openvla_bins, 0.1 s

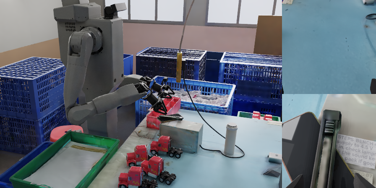R 155 113 1883, 72 68 14, -13 34 -93, 52. L 223 9 2134, 87 46 -18, -35 32 -88, 89. Camera 962, 0 -94 -34

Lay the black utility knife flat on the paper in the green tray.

135 134 130 129 126 127 148 128 128 128 128 128 128 254
